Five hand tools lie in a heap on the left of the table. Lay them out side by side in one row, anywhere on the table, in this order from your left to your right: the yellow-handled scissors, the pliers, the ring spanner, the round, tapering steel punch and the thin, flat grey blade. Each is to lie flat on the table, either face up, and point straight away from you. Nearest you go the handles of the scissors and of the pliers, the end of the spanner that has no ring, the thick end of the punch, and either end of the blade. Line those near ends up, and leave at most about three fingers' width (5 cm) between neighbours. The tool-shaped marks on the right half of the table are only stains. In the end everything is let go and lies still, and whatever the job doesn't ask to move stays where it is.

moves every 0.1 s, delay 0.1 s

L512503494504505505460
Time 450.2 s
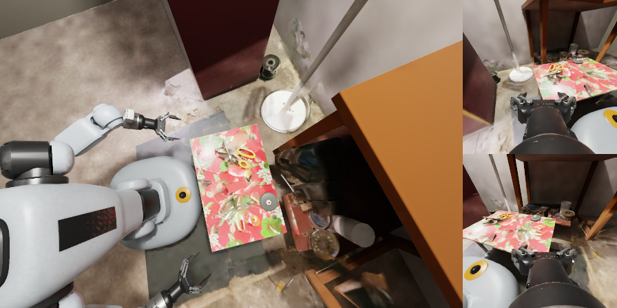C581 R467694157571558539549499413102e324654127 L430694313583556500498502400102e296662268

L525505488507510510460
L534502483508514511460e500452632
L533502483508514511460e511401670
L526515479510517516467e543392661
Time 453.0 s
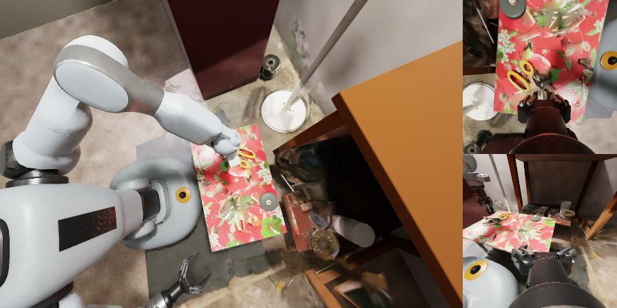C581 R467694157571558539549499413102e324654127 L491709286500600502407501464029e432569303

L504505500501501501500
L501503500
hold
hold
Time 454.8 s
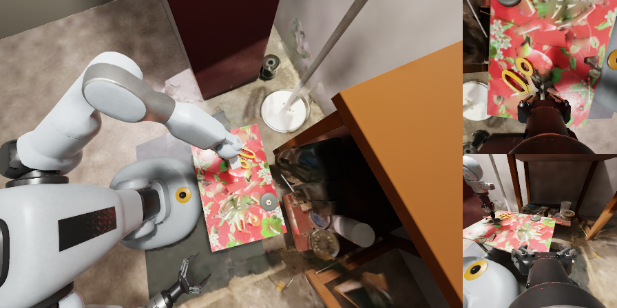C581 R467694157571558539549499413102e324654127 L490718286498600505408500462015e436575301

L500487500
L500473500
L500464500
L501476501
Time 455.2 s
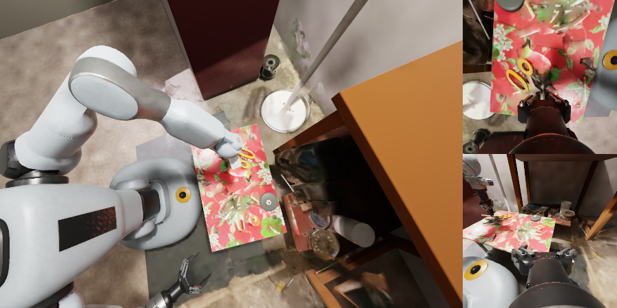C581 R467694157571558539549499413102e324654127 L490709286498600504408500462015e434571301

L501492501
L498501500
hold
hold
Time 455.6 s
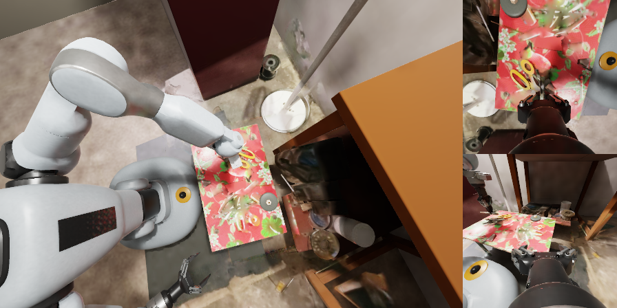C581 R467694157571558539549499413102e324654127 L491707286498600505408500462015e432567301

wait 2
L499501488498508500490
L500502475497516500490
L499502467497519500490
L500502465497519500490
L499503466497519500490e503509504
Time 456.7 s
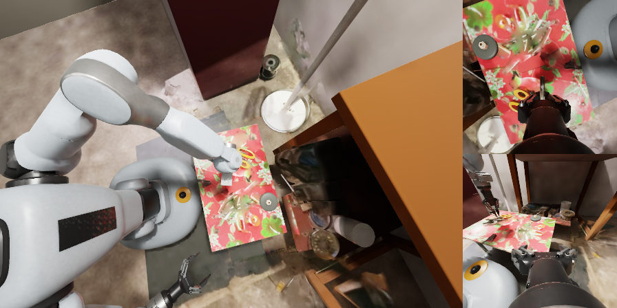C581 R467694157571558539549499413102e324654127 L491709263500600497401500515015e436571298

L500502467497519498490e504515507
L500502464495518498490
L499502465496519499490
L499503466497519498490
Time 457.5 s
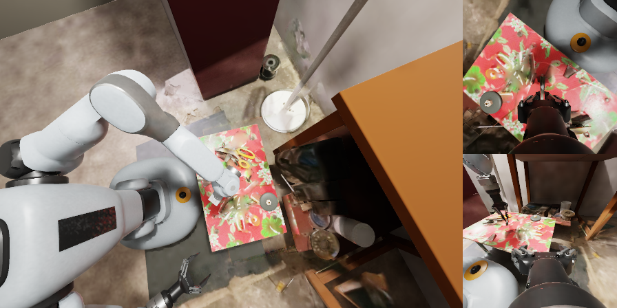C581 R467694157571558539549499413102e324654127 L492712240501599490422507563015e440580296

L501501466497518496490e506517498
L501502468497518497490e506522502
L499502464496518498490
L502501466497519496490
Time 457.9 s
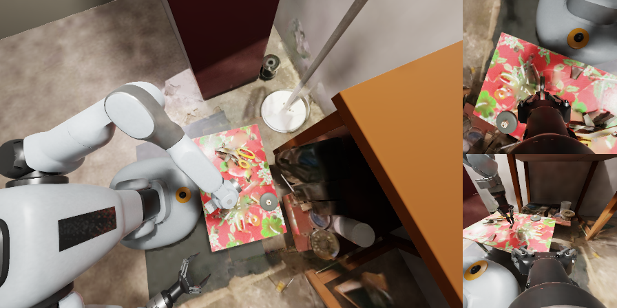C581 R467694157571558539549499413102e324654127 L492713227502599486443513581015e443586294

L501501466497519496490e506518494
L501503468497518496490e506524498
L500504467496516497490
L500502478498510498490
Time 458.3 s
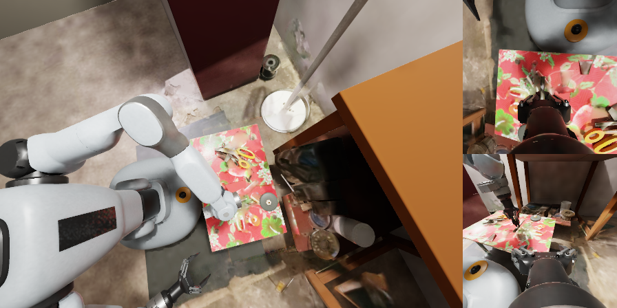C581 R467694157571558539549499413102e324654127 L493714213504598481471519594015e445593291

L501507488499504499490e502521502
L502513494499503499490e501529507
L499515493
L499511494499501500490
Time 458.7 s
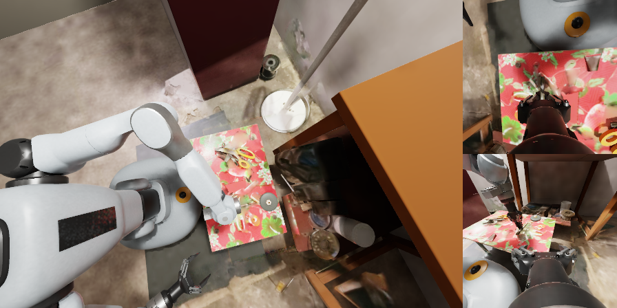C581 R467694157571558539549499413102e324654127 L493719210504598480476520595015e446600290

L501507495
L500504497e500515504
L500505499e499517506
L500505497
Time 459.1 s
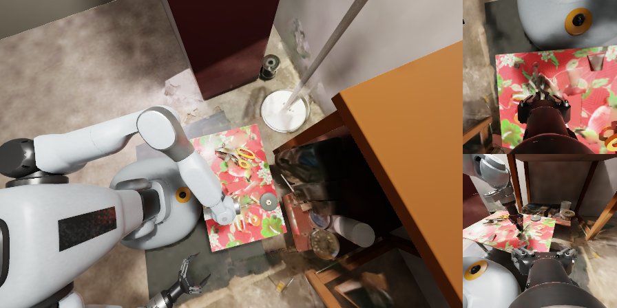C581 R467694157571558539549499413102e324654127 L493722209504598480478520595015e447604290

L501505498
L502504498
L502505499
L501504499e499509502
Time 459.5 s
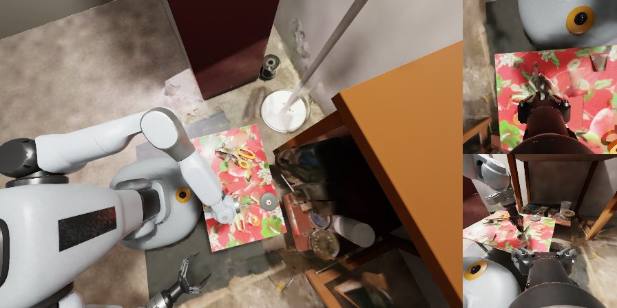C581 R467694157571558539549499413102e324654127 L493723209504598480477521595015e446607291

Le499507502
L500499498
L500499499499501500514
L500499499499501500510
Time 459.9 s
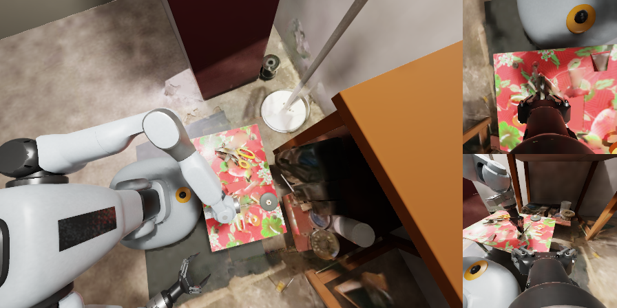C581 R467694157571558539549499413102e324654127 L493724209504598480478521595015e446609291

L501499499500500500507
hold
hold
hold
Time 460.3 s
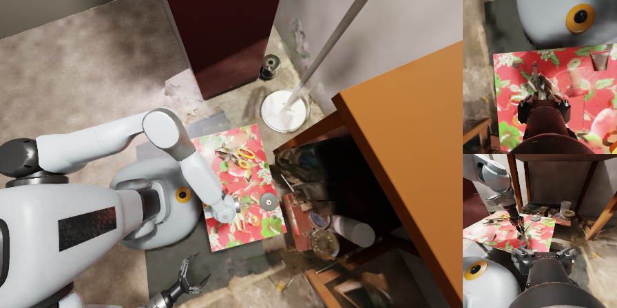C581 R467694157571558539549499413102e324654127 L493724209504598480478521595024e446608292

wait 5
L499481505500499500500
L498462511500497501500
L503467517499490501534
L504485520499484503534
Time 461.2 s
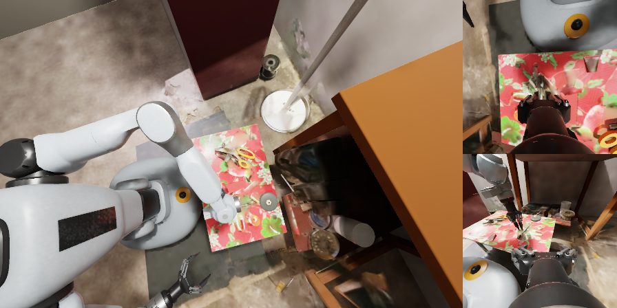C581 R467694157571558539549499413102e324654127 L494714212505598479470521593033e445604296

L501497523500482505524
L503498521500482504508
L503498521499482503500e492506517
L502499521499482504500e492506517
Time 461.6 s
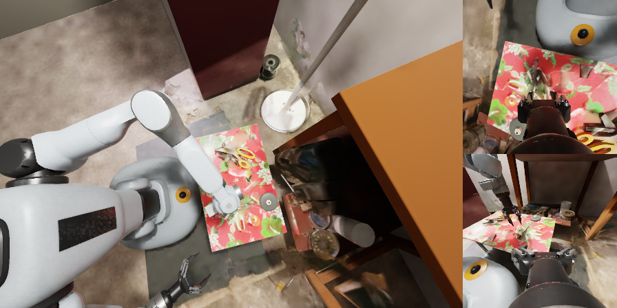C581 R467694157571558539549499413102e324654127 L495713222504598480445519581057e442603302

L501499521499481504500
L503499520500481504500
L502499521500482504500
L503499521499482504500
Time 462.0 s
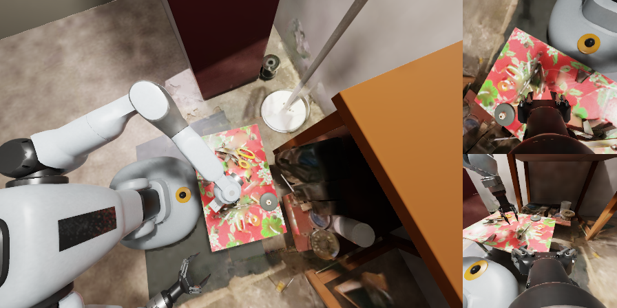C581 R467694157571558539549499413102e324654127 L495712230504598481426516565057e439604308

L503498523499481504500
L504499522500481504500
L504499522500482504500e494495509
L504499522500482503500e494494509
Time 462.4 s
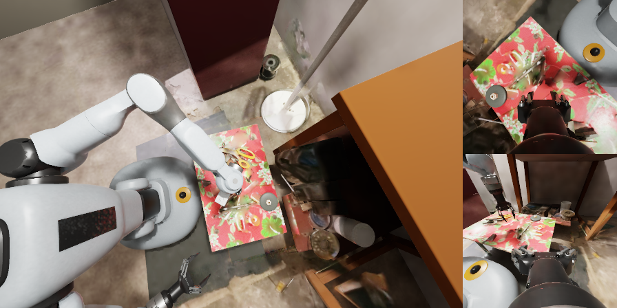C581 R467694157571558539549499413102e324654127 L496711238502598480409510539057e436605313

L506498526501481503500
L504499524500481504500
L505499523500481503500
L504499523500481503500
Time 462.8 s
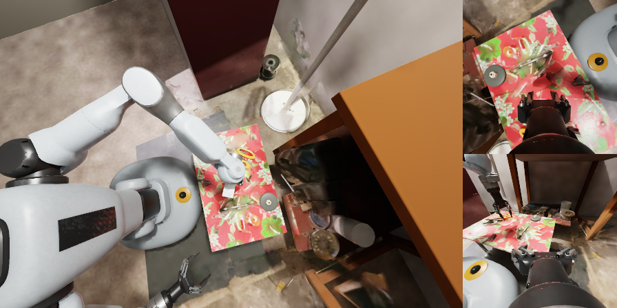C581 R467694157571558539549499413102e324654127 L498711248503598482401505512057e433604317

L504498522499481503500e494491507
L505498522499481503500e495488505
L505499528502482503500
L505499526501481504500
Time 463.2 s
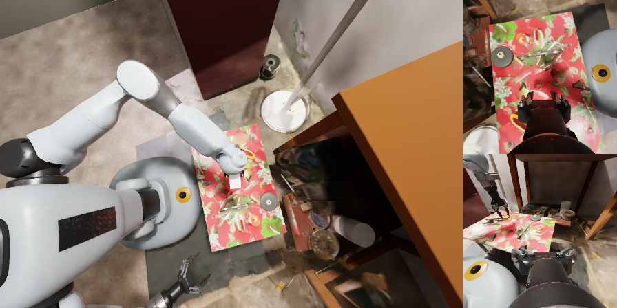C581 R467694157571558539549499413102e324654127 L499710255503598481401501488058e431602319

L504499524500481503500
L505499523500481503500e500474497
L504499525501481503500e504462489
L507498531503482503500
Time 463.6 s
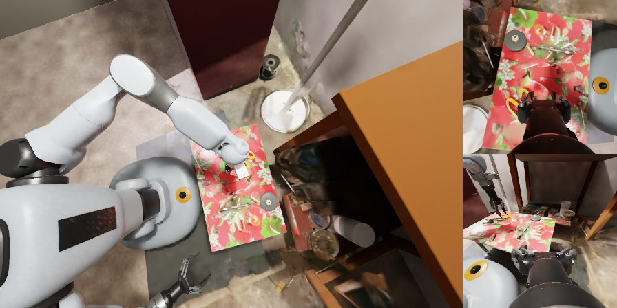C581 R467694157571558539549499413102e324654127 L500709263503598480410494457058e430596319

L505499531503482503500
L505500529502481503500e503472485
L504499529502482503500
L505499531503482503500
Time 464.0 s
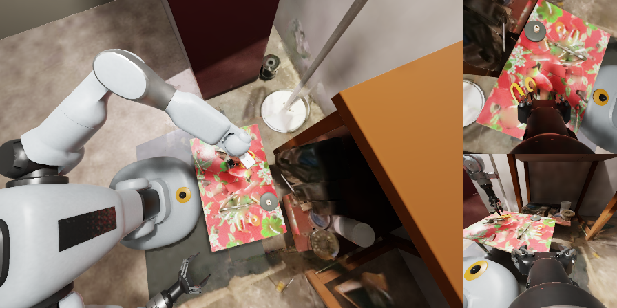C581 R467694157571558539549499413102e324654127 L501708271502598481423490437058e431585315

L504499528502481503500e505479482
L504499529502481503500
L504498531502482503500
L504499530502481503500e507485477
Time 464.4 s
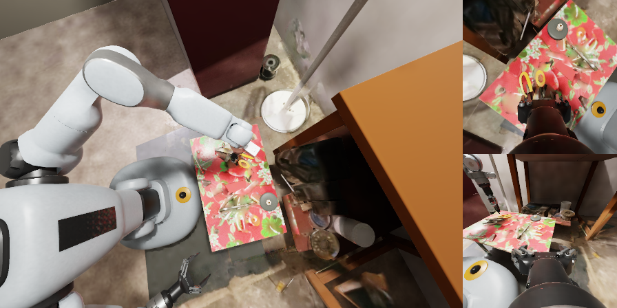C581 R467694157571558539549499413102e324654127 L503708281503598482448486416058e433578308

L505500528503481503500e510486472
L505500530503483503500
L502500522502490502500
L502507513502496501500e506502489
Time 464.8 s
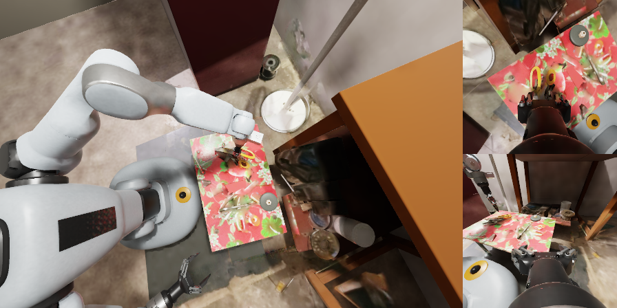C581 R467694157571558539549499413102e324654127 L505707288503599483467485407058e436575301

L502511505501497501500e507506490
L501513505
L501511506501498500500
L501509504501498500500
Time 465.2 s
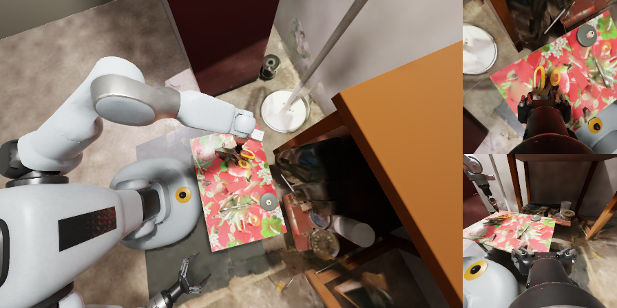C581 R467694157571558539549499413102e324654127 L506711290502599484471486405058e438576298

L500508503500498501500
L500507502
L501507503500498500500e504504493
L501507502e504503493
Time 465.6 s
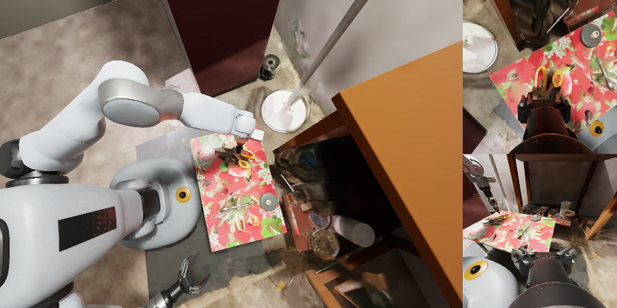C581 R467694157571558539549499413102e324654127 L506713290503599484474485405058e439579298

L499505505
L499503504
L500501503
L499501502
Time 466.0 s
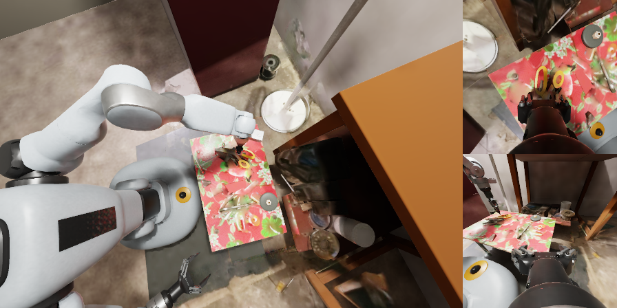C581 R467694157571558539549499413102e324654127 L507715290503599484475485404058e440580296

L499501502
L499501502
L499501502
L499501502
L499501502
L499501502
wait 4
L505506498500499498500
L511513496499498496500
L508516494499498497500
L506514495
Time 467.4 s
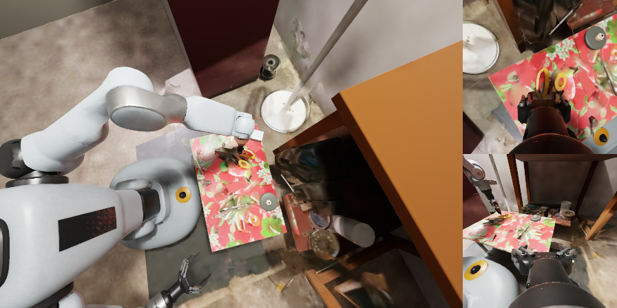C581 R467694157571558539549499413102e324654127 L509719290507599484476486404058e441582296

L504512496
L504511495
L502506496
L501501497e499502504
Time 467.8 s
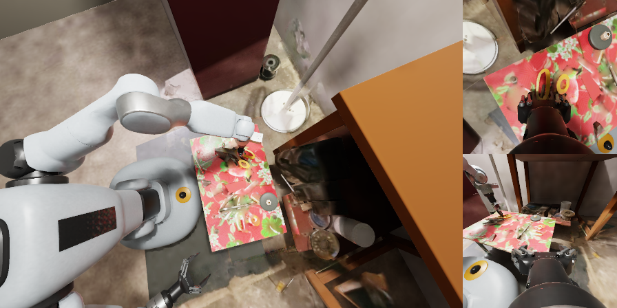C581 R467694157571558539549499413102e324654127 L510723289507599484477486404058e442586296

L502499498499500499460e498500505
L501499498499500499460
L500500499500500500460
L499500499500500500460
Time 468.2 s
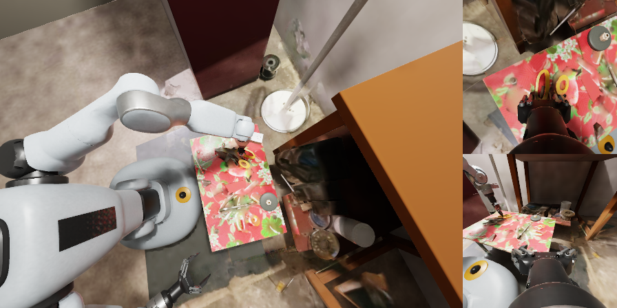C581 R467694157571558539549499413102e324654127 L511723289508598484476486404046e442586297

L499500499500500500460
L499500499500500500460
L499491499
L499483499
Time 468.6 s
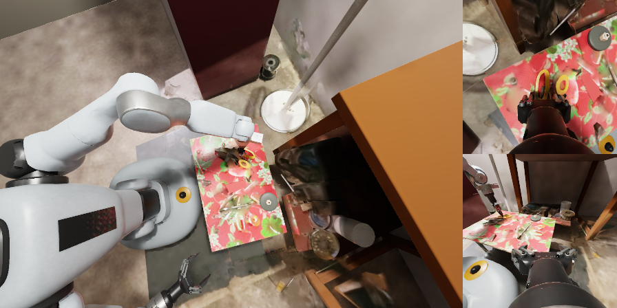C581 R467694157571558539549499413102e324654127 L510723289508598484476486404046e441585297

L501468499
L501459499
L502472499
L501490499
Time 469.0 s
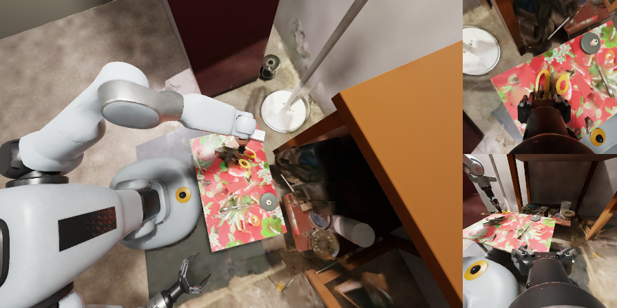C581 R467694157571558539549499413102e324654127 L511711289508598484476487404046e439578297

L497501499
L498500499
hold
hold
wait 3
